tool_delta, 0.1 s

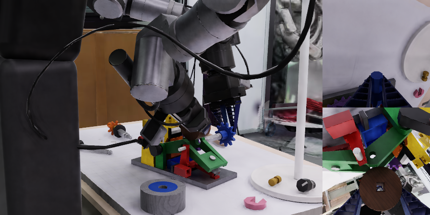R 77 259 1035, 29 64 71, -64 -42 64, 58. L 177 304 1153, 22 94 -25, 69 -33 -65, 18. Camera 385, 0 21 98, 100 0 0

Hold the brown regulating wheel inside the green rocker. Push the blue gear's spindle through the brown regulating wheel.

R503499501500500500459 L500500500500500500482
